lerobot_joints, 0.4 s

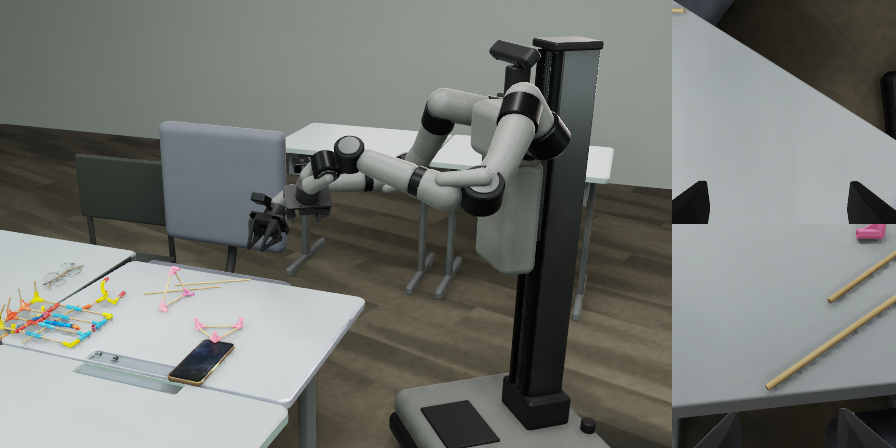R joints -9 34 1 -91 11 19 -54, 627 -240 74, 57 65 -50, 75 -66 0, 37. L joints -47 31 -36 -102 2 40 -78, 554 5 228, -4 -58 -82, -100 7 0, 52. Torso joints 452. Base. Camera 947 1649 832, -26 -90 -34, -96 27 0
{"right_j1.pos": -8.6, "right_j2.pos": 34.3, "right_j3.pos": 0.6, "right_j4.pos": -91.4, "right_j5.pos": 11.3, "right_j6.pos": 19.1, "right_j7.pos": -54.3, "right_grip.pos": 41, "left_j1.pos": -47.3, "left_j2.pos": 31.2, "left_j3.pos": -36.0, "left_j4.pos": -101.7, "left_j5.pos": 2.0, "left_j6.pos": 39.6, "left_j7.pos": -78.2, "left_grip.pos": 58, "t1.pos": 451.9, "forward.pos": 0.0, "left.pos": 0.0, "turn_left.pos": 0.0}

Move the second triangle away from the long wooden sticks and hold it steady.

{"right_j1.pos": -8.6, "right_j2.pos": 34.3, "right_j3.pos": 0.6, "right_j4.pos": -91.4, "right_j5.pos": 11.3, "right_j6.pos": 19.1, "right_j7.pos": -54.3, "right_grip.pos": 41, "left_j1.pos": -47.3, "left_j2.pos": 31.2, "left_j3.pos": -36.0, "left_j4.pos": -101.7, "left_j5.pos": 2.0, "left_j6.pos": 39.6, "left_j7.pos": -78.2, "left_grip.pos": 57, "t1.pos": 451.8, "forward.pos": 18.7, "left.pos": 7.9, "turn_left.pos": -0.2}
